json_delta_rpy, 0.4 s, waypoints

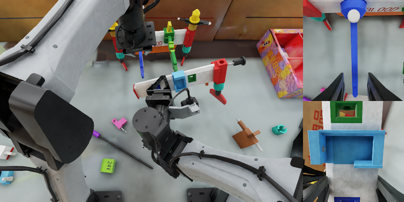R 321 -43 153, 97 -21 -14, -19 -27 -94, 62. L 424 34 195, 26 -5 -96, 7 -99 7, 33. Camera 80 6 553, 43 -1 -90, -3 -100 0

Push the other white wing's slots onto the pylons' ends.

{"right": {"position": {"x": 4.5, "y": 14.0, "z": -1.6}, "rotation": {"roll": 4.9, "pitch": -3.8, "yaw": 0.3}, "grip": 0.22}, "left": {"position": {"x": 0.0, "y": 0.0, "z": -0.1}, "grip": 0.34}}
